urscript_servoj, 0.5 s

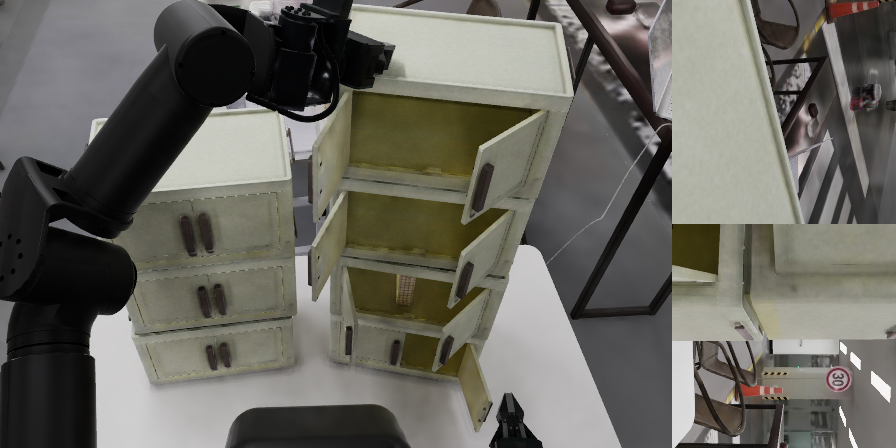R joints -11 -50 73 -68 -43 -65 -41, 412 -355 151, 100 -3 6, -3 -100 0, 0. L joints -115 9 -58 -59 107 62 32, 596 -90 760, 73 -56 -40, -61 -79 0, 0. Camera -121 -9 1188, 69 -2 -72, -1 -100 2
servoj([-0.1984, -0.8757, 1.2735, -1.1829, -0.7476, -1.1362, -0.7173]) # right
rq_move(255) # right
servoj([-2.0018, 0.1606, -1.0139, -1.0248, 1.8697, 1.0808, 0.5501]) # left
rq_move(255) # left

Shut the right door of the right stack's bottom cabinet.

servoj([-0.2460, -0.7487, 1.2298, -1.2735, -0.5602, -0.9222, -0.8808]) # right
servoj([-1.9989, 0.1564, -1.0223, -1.0197, 1.8702, 1.0937, 0.5459]) # left
